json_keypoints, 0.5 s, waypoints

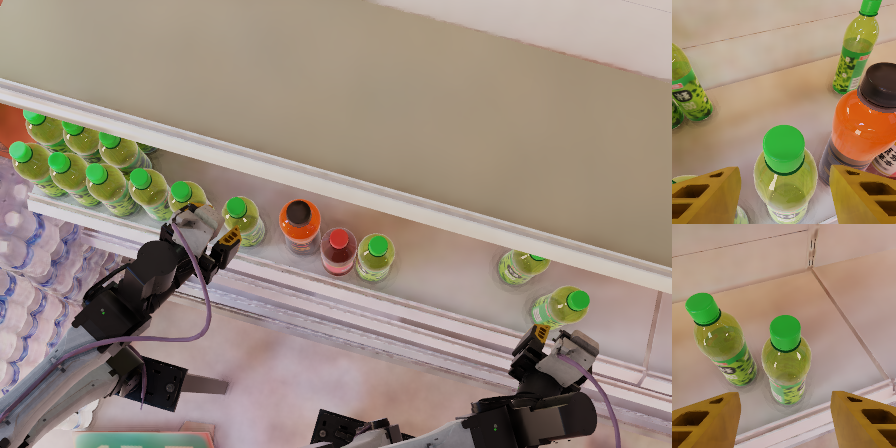R 239 -454 249, 82 -26 -51, -31 -95 -1, 50. L 278 108 226, 84 -33 -43, -36 -93 0, 50. Camera 56 -145 1495, 21 6 -98, 28 -96 0
{"right": {"points": [140.6, -422.0, 309.8, 249.8, -420.4, 249.1, 228.2, -486.7, 248.6]}, "left": {"points": [177.0, 147.6, 277.7, 265.4, 76.1, 226.0, 290.5, 140.9, 225.8]}}

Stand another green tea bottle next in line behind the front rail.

{"right": {"points": [140.7, -421.8, 309.8, 249.9, -420.1, 249.1, 228.3, -486.4, 248.5]}, "left": {"points": [197.9, 139.8, 268.6, 287.9, 66.8, 221.7, 313.2, 132.1, 220.9]}}
